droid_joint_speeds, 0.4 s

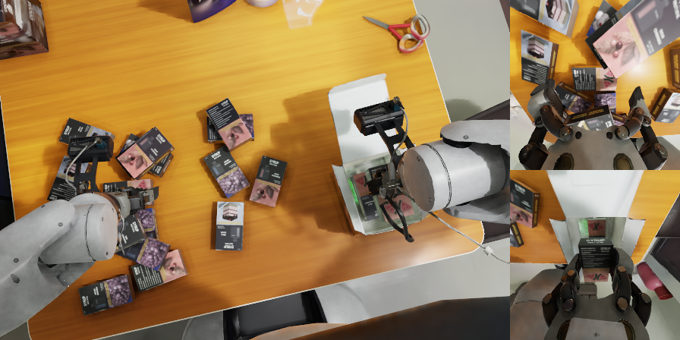R joints 44 -33 -54 -133 43 53 32, 284 -224 146, 10 1 -99, 9 -100 0, 54. L joints 22 -26 3 -117 2 47 -38, 369 245 58, 34 -3 -94, -11 -99 0, 119. Camera 220 19 881, 17 -3 -98, -20 -98 0

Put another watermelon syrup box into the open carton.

[-0.50, -0.20, -0.03, 0.24, 0.04, -0.14, -0.47, 0.66, 0.17, -0.22, 0.01, 0.37, -0.02, -0.16, 0.20, 0.01]
